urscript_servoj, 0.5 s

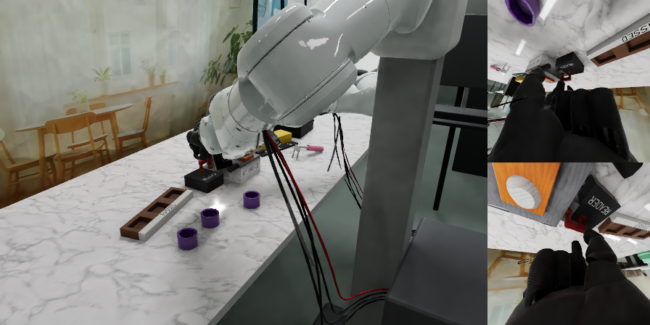R joints -71 -92 51 -79 -77 13 28, 499 101 92, 3 59 -80, -100 4 -1, 22, tips 5 -121 198, 4 -155 197, -9 -122 125, 3 -126 100, 12 -121 79. L joints 77 -16 -37 -113 25 2 10, 379 175 127, -3 -64 -76, 100 -5 0, 35, tips -25 117 220, -20 160 201, -22 125 120, -8 126 111, 4 126 102. Camera -162 904 496, 50 -77 -39, -84 -54 -1
servoj([-1.2334, -1.6019, 0.8927, -1.3710, -1.3421, 0.2268, 0.4916]) # right
rq_move(198) # right
set_thumb([0.005, -0.121, 0.198]) # right
set_index([0.004, -0.155, 0.197]) # right
set_middle([-0.009, -0.122, 0.125]) # right
set_ring([0.003, -0.126, 0.100]) # right
set_little([0.012, -0.121, 0.079]) # right
servoj([1.3517, -0.2728, -0.6415, -1.9739, 0.4401, 0.0384, 0.1798]) # left
rq_move(160) # left
set_thumb([-0.025, 0.117, 0.220]) # left
set_index([-0.020, 0.160, 0.201]) # left
set_middle([-0.022, 0.125, 0.120]) # left
set_ring([-0.008, 0.126, 0.111]) # left
set_little([0.004, 0.126, 0.102]) # left

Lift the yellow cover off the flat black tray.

servoj([-1.3486, -1.3939, 1.0043, -1.6408, -1.2749, 0.2032, 0.5731]) # right
rq_move(190) # right
set_thumb([0.006, -0.121, 0.198]) # right
set_index([0.004, -0.154, 0.197]) # right
